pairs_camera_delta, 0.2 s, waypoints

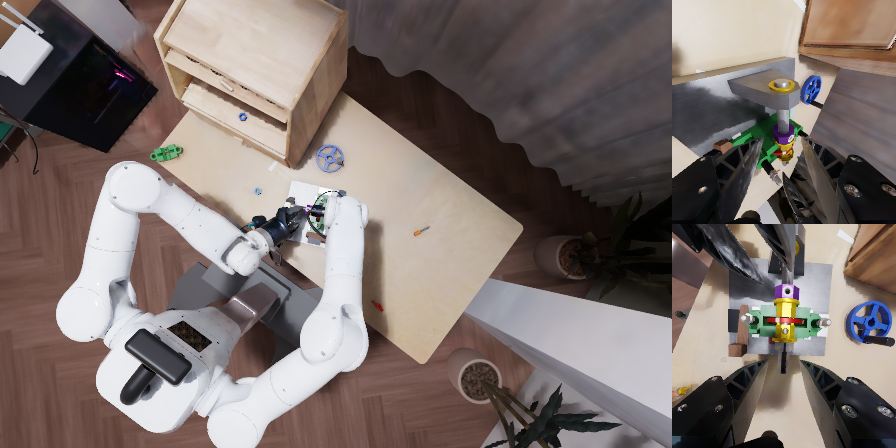R 3 -26 1158, -11 2 99, 18 -98 4, 40. L -112 -27 1161, 59 -46 67, 17 -74 -65, 46. Camera 1280, 0 -5 -100

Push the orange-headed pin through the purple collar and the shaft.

R: position x=+30 y=+10 z=+6 rotation rx=+1.1 ry=+6.2 rz=-4.7 grip=+1 | L: position x=-18 y=-12 z=-22 rotation rx=-5.9 ry=+3.4 rz=-0.6 grip=+1
